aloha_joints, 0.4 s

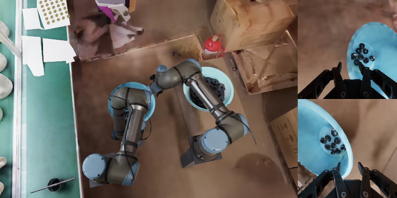R joints -71 -182 -66 -35 112 14, 583 -129 226, -31 27 -91, 0 -96 -28, 61. L joints -112 -188 -106 37 107 -102, 364 97 229, 32 21 -92, 94 -17 29, 61. Camera -154 67 2011, 37 -8 -92, -20 -98 0
[-1.953, -3.289, -1.847, 0.644, 1.870, -1.779, 0.70, -1.232, -3.183, -1.153, -0.618, 1.954, 0.247, 0.70]

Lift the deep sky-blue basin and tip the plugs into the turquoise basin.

[-1.910, -3.395, -1.697, 0.609, 1.863, -1.734, 0.10, -1.205, -3.291, -1.072, -0.582, 1.965, 0.273, 0.11]
